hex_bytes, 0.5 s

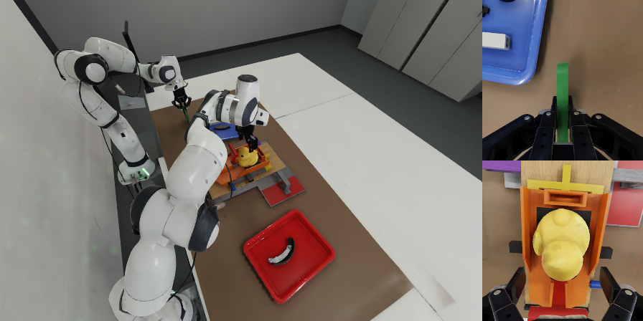R 23 701 627, 0 100 0, 51 0 -86, 88. L -379 856 1080, 9 97 -21, -90 -1 -44, 13. Camera 951, 0 79 61, 100 0 0

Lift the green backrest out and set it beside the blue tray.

8008008008008008000008028027FD800800800FFF
